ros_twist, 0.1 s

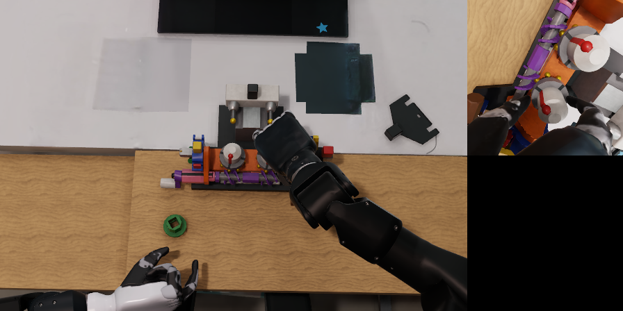R 502 -38 80, 12 3 -99, 83 54 12, 42, tips 11 89 164, 11 151 178, -5 100 117, -19 108 113, -38 117 111. L 319 101 73, 91 -26 -31, -31 -94 -11, 41, tips 10 99 159, 11 162 162, 26 112 111, 34 109 111, 57 108 108. Camera 119 -9 1117, 35 3 -94, 10 -100 0

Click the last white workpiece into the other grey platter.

right_twist: {linear: {x: -0.042, y: 0.040, z: 0.063}, angular: {x: 0.00, y: 0.00, z: 0.00}}
right_gripper: {position: 0.048}
right_thumb: {thumb_x: 0.000, thumb_y: 0.000, thumb_z: 0.000}
right_index: {index_x: 0.000, index_y: 0.000, index_z: 0.000}
right_middle: {middle_x: 0.000, middle_y: 0.000, middle_z: 0.000}
right_ring: {ring_x: 0.000, ring_y: 0.000, ring_z: 0.000}
right_little: {little_x: 0.000, little_y: 0.000, little_z: 0.000}
left_twist: {linear: {x: 0.000, y: 0.000, z: 0.000}, angular: {x: 0.00, y: 0.00, z: 0.00}}
left_gripper: {position: 0.047}
left_thumb: {thumb_x: 0.000, thumb_y: 0.000, thumb_z: 0.000}
left_index: {index_x: 0.000, index_y: 0.000, index_z: 0.000}
left_middle: {middle_x: 0.000, middle_y: 0.000, middle_z: 0.000}
left_ring: {ring_x: 0.000, ring_y: 0.000, ring_z: 0.000}
left_little: {little_x: 0.000, little_y: 0.000, little_z: 0.000}
